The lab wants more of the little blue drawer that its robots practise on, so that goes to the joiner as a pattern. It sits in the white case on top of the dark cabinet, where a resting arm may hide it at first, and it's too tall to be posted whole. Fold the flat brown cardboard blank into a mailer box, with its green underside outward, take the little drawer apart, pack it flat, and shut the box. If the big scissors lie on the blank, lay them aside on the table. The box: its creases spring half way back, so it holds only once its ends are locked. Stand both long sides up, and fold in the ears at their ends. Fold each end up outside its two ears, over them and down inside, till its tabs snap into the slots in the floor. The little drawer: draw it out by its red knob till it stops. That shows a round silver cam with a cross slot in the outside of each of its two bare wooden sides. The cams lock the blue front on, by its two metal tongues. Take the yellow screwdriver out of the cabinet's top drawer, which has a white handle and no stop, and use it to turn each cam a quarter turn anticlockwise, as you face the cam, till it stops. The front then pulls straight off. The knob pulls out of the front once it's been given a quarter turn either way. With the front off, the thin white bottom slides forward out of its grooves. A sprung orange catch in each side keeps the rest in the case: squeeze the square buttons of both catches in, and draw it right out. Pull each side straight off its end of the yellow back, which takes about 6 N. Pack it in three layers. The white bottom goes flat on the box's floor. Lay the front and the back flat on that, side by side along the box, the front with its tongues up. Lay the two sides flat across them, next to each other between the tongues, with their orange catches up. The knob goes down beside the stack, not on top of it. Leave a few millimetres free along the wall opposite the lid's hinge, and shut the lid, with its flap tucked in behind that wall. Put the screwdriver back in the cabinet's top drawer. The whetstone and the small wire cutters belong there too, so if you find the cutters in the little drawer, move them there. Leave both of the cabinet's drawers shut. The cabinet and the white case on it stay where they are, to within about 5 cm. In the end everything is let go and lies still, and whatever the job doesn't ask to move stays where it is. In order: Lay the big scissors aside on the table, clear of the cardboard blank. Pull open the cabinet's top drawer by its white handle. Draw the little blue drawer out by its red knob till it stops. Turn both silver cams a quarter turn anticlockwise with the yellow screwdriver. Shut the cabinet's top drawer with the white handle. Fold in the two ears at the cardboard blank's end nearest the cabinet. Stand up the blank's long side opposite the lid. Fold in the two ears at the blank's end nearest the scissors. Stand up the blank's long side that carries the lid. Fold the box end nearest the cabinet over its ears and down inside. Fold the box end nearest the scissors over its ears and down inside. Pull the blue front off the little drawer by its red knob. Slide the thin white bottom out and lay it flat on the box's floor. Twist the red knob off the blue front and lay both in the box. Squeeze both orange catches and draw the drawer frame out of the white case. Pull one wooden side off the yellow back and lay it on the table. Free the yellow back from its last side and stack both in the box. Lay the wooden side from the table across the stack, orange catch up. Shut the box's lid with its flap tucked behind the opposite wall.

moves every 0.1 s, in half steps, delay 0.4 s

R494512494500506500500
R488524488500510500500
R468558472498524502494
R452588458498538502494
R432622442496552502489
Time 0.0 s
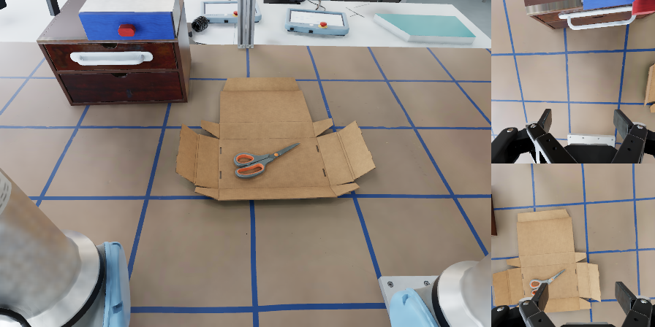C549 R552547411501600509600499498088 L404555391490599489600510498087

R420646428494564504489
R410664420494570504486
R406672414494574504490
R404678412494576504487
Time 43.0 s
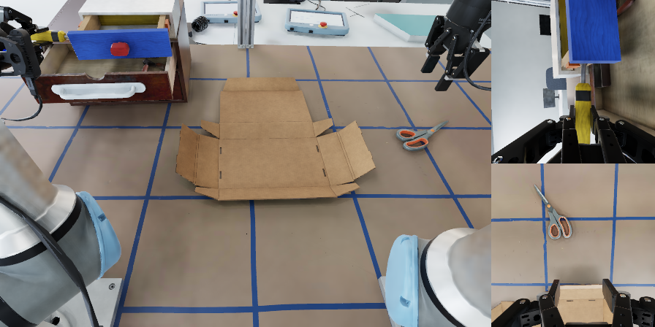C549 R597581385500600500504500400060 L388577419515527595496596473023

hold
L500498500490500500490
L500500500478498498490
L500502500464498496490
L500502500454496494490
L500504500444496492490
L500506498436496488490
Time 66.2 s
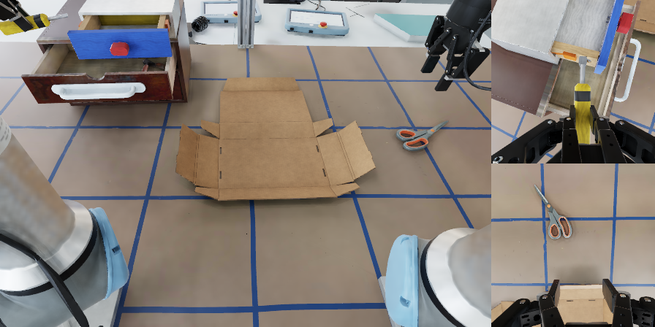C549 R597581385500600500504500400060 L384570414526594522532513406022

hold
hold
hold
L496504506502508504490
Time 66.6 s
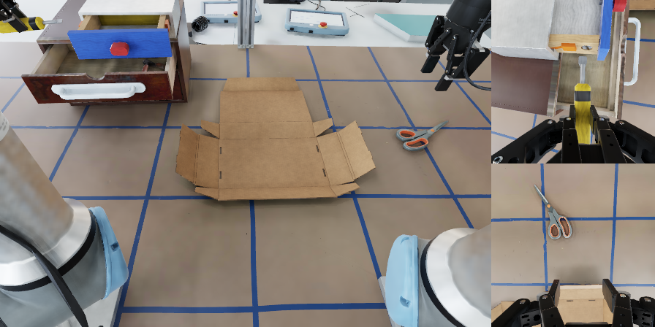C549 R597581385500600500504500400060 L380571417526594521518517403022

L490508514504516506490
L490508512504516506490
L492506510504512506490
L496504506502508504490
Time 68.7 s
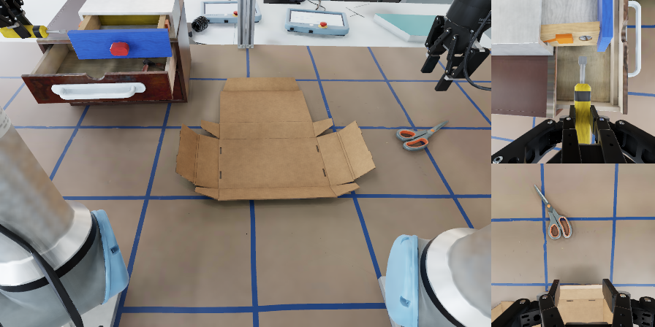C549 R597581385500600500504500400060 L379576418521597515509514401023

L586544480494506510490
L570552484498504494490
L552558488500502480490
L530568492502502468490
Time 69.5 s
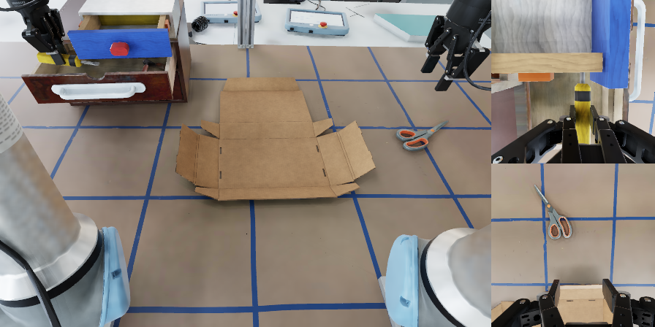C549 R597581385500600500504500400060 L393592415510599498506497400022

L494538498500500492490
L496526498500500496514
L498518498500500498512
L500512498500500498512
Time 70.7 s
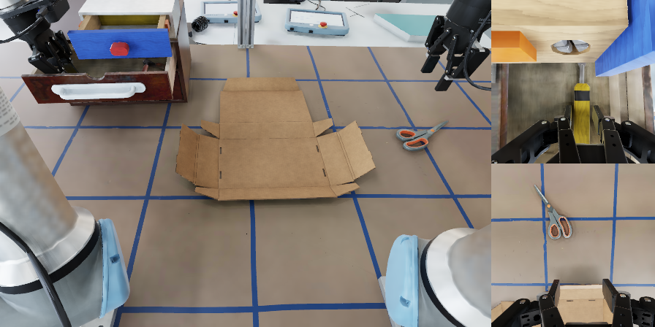C549 R597581385500600500504500400060 L393604415526596499505497400034

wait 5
L500482500
L500466500
L496436500
L494410500
L482382496
L470362490
L472376482500478496500
L478396474498454490500
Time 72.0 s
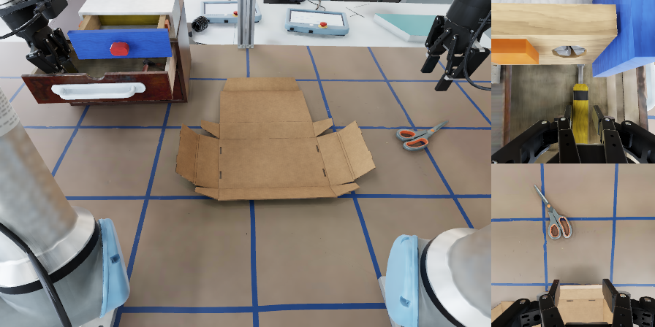C549 R597581385500600500504500400060 L393603415527596498505497400034

L490422462496420480500
L500442456496394472500
L508456446496374468500
L514466440496364464500
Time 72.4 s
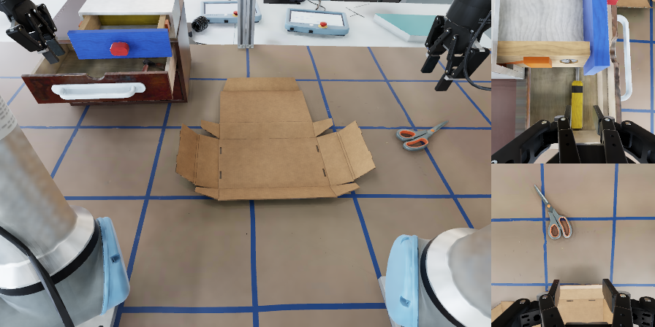C549 R597581385500600500504500400060 L391587414527596499508497400034

L516470436496358464500
L516472434494356462500
L516480434494356462500
L514484436494356462500
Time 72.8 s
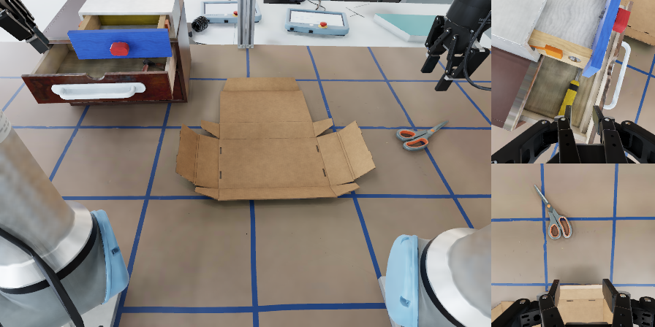C549 R597581385500600500504500400060 L390579409535593510545493411034

L514494438494364458500
L512502442492374454500
L514514440488390432500
L514526438486404412500
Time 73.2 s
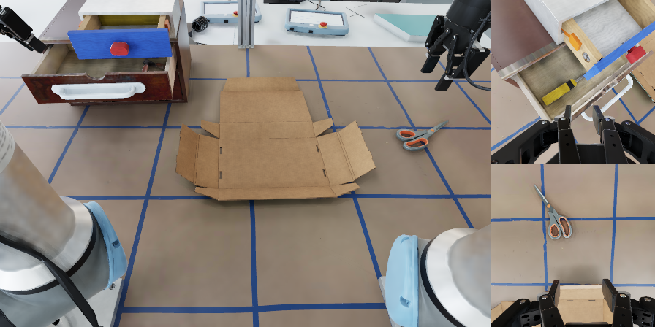C549 R597581385500600500504500400060 L392576401536588530586481452034

L514540436486414392500
L512550436486420380500
L510556442488424378500
L508558448490428380500
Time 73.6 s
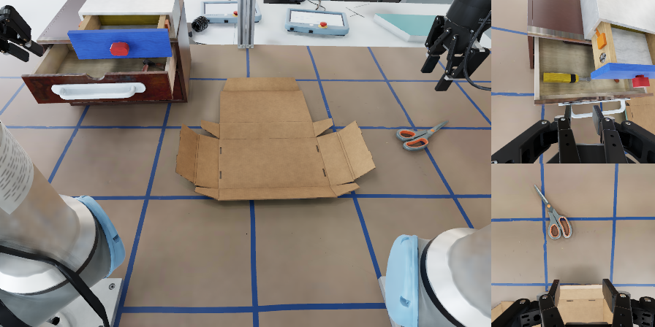C549 R597581385500600500504500400060 L394576393533583545592462503034

L504564460492434390500
L502568472492440400500
L500564484494452420500
L500556492496462436500
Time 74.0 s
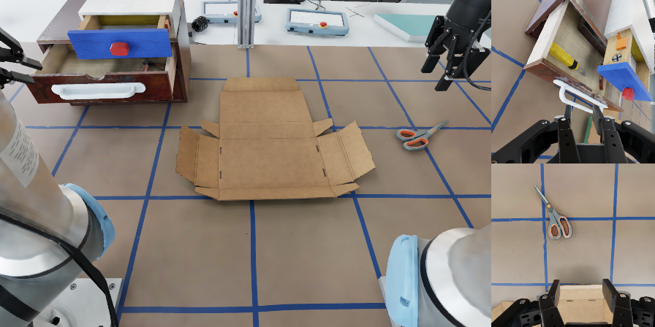C549 R597581385500600500504500400060 L395581386549569553565430530034

L500540496498474458500
L500526498498484474500
L500514498498490486500
L500506500500496492500
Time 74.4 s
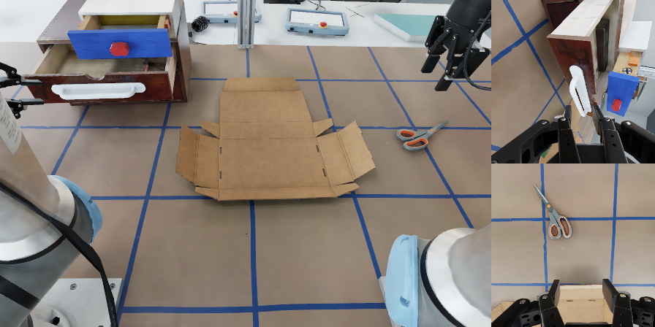C549 R597581385500600500504500400060 L396590382560544567514412545034

hold
hold
hold
hold
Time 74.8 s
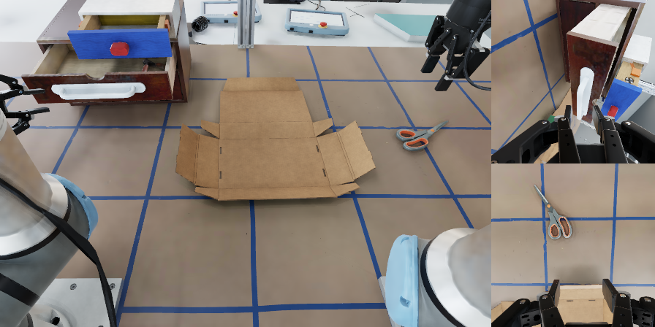C549 R597581385500600500504500400060 L396594381559537572498412547034

hold
hold
hold
L508506510
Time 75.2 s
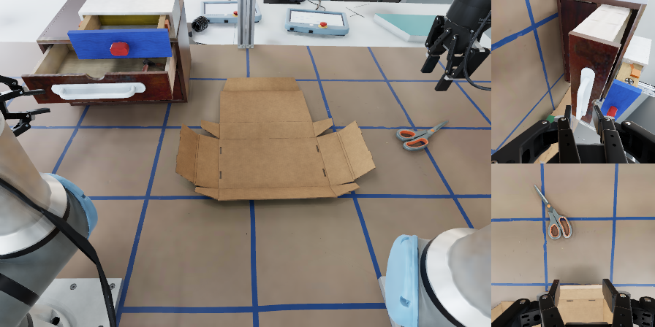C549 R597581385500600500504500400060 L396594381559535572496412547034

L518512520
L536522542
L554532560
L556532564
L556530562
L548524550
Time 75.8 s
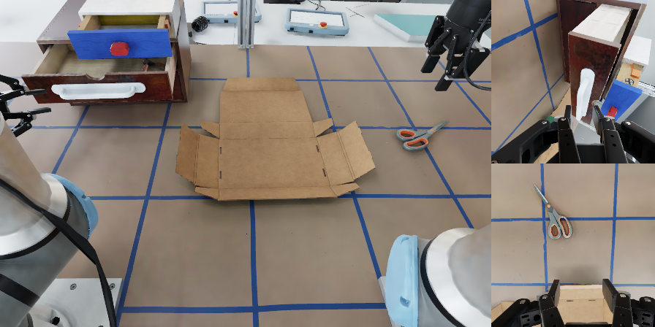C549 R597581385500600500504500400060 L396594382559535572496411546034

L538520540
L528512526500500500466
L518508516500500500466
L510504508500500500466
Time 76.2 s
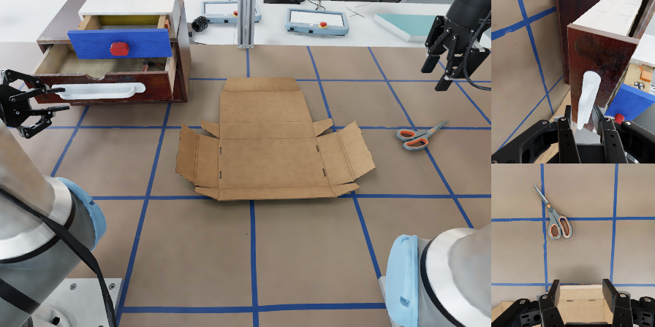C549 R597581385500600500504500400060 L402598389559536572496412547034

L506502504
L504502502498500500483
L502502500498500500487
L502502500498500500487
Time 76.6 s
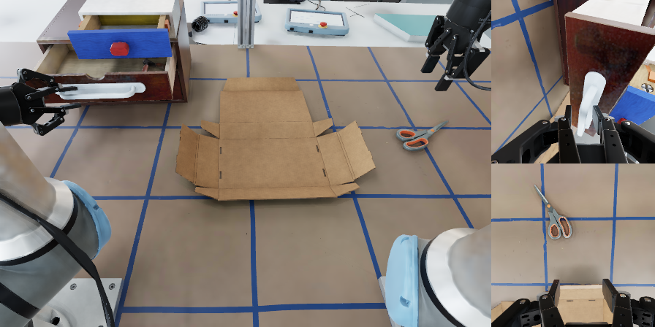C549 R597581385500600500504500400060 L406600393559536572497412546025

L502502498500500500487
hold
hold
hold
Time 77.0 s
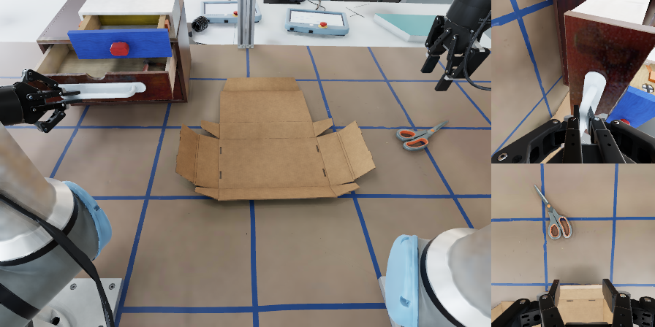C549 R597581385500600500504500400060 L406600394559536572496412547013

hold
hold
hold
hold
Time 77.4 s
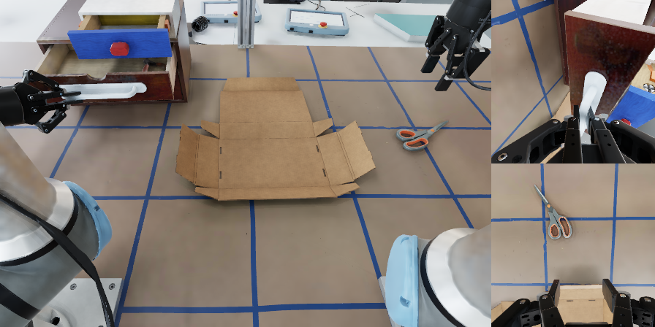C549 R597581385500600500504500400060 L407600394559536572496412547013

hold
L500494508
L500492516
L500490528
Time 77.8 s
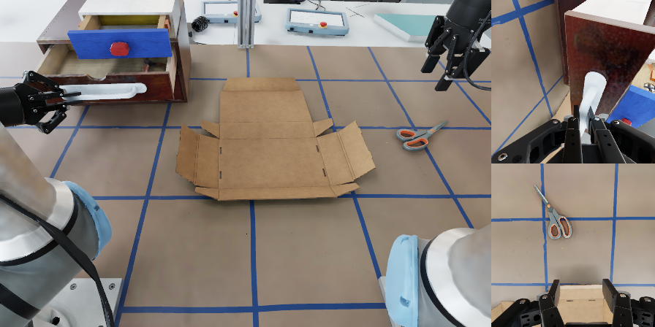C549 R597581385500600500504500400060 L407600393559536572496412547013

L500488536
L498490558
L496492576
L494494592
L494496602
L494496606
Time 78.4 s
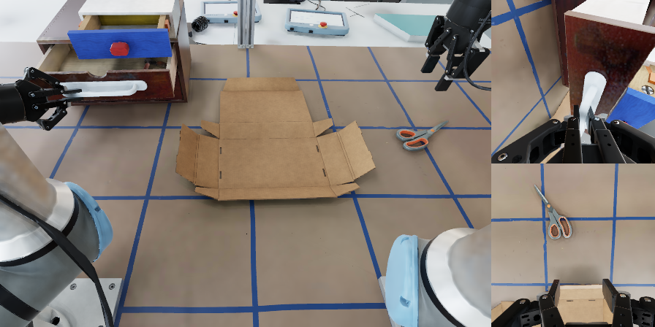C549 R597581385500600500504500400060 L407600396559536572496412547013

L494498610
L496500598
L496502586
L498504572
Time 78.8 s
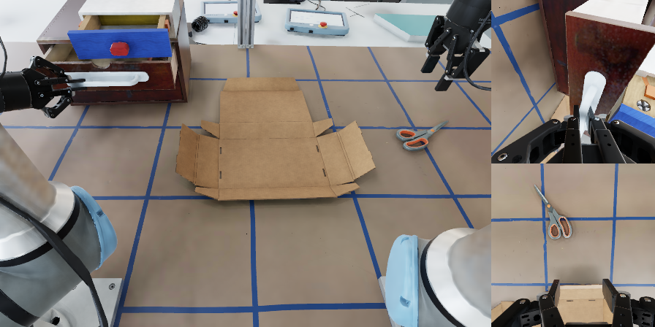C549 R597581385500600500504500400060 L406599406559536572496412547013

L498504562
L498504548
L498504538
L498502528
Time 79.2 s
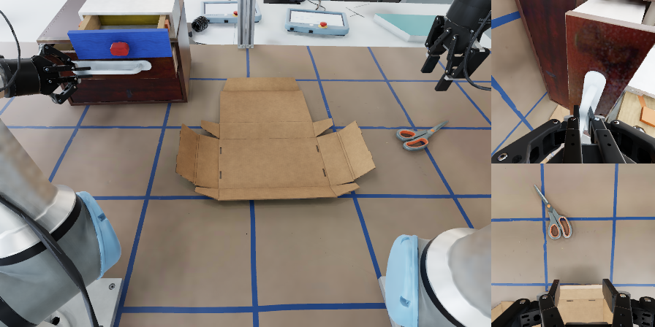C549 R597581385500600500504500400060 L405599418559536572496412547013

L498502522
L500500516
L500498514
L500496512
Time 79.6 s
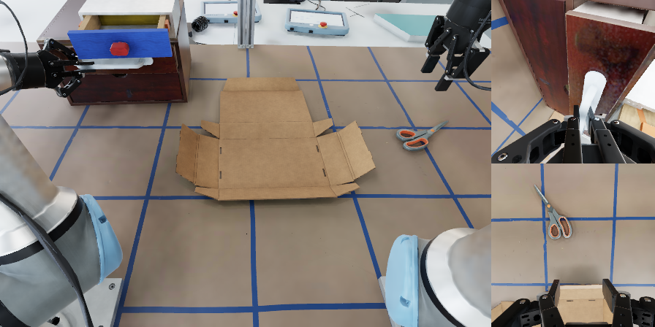C549 R597581385500600500504500400060 L405599424559536572496412547013

L500496510
L500498512
L500498514
L500498516
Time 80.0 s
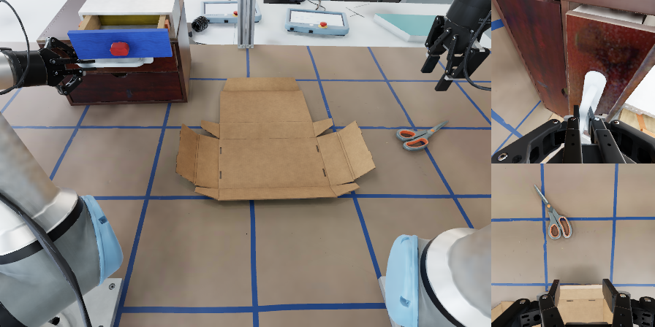C549 R597581385500600500504500400060 L404599426559536572496412547013

L500500516
L500500514500500500522
L500500510500500500522
L500500508500500500522
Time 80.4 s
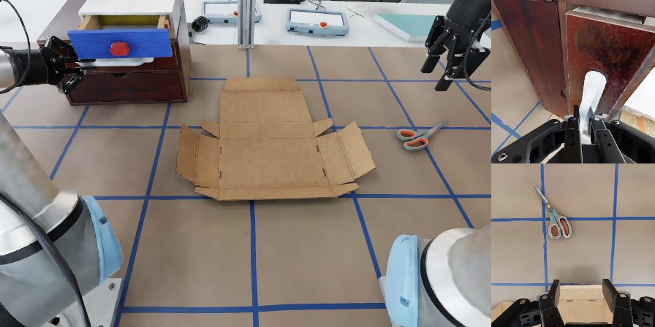C549 R597581385500600500504500400060 L404599427559536572496412547013

L500500504500500500522
L500500504500500500511
hold
hold
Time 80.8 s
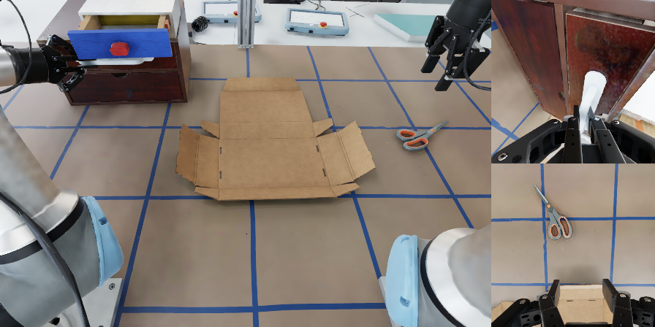C549 R597581385500600500504500400060 L404599428559536572496412547013

hold
hold
hold
hold
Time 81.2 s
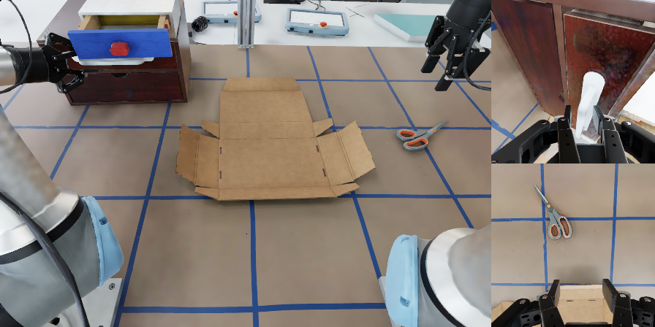C549 R597581385500600500504500400060 L404599429559536572496412547035

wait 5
R488510500 L492494488
R474520498500500502500 L484490478
R438546496500500506487 L470480450
R406570492498500510487 L458470428
R372594488498500514475 L472474402488494500493
R348610486498500516475 L490482382478490498493
R332620484498500518470 L520496356464482496484
R324626484500500518477 L544508336454478494484
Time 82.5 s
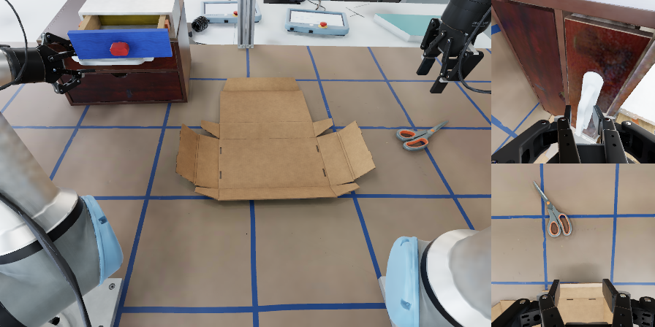C549 R595582385500600500504500400060 L403599427559536572496412547035

R320630482500500518472 L568518338448474494483
R320630482500500518478 L584524346444472492483
R326626480498500518473 L604532380444472494489
R332622482498500518479 L616538410444470494490
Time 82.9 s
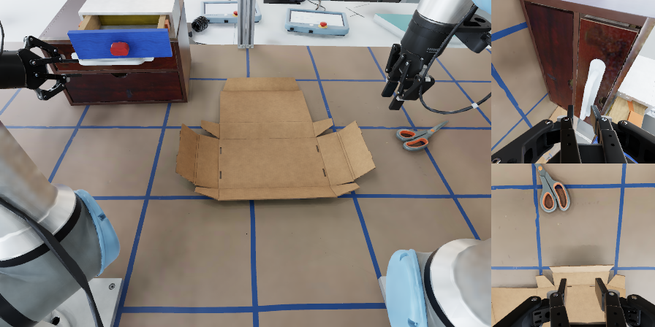C549 R577596383493600500504500400038 L400596413557541571494416554028

R362600484498500516481 L640546454442470494495
R390580486498500512487 L658552488440468494495
R426554490500500508492 L674556514440468492500
R456532492 L686558530438466492500
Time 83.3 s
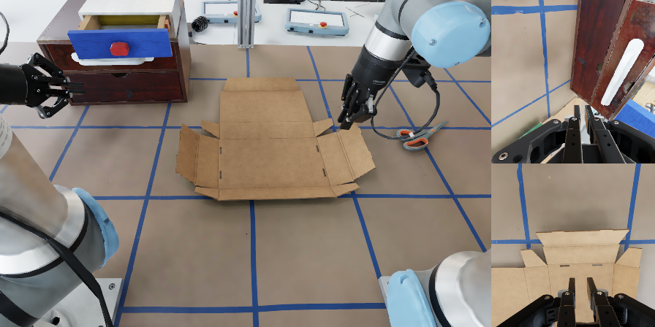C549 R555611382485599500504500400016 L410598395550556566485430570011

R476518496 L690558542440466494500
R488510498 L694558546438466494500
R494506498 L686556546442468494495
R496504498 L678552544446470494495
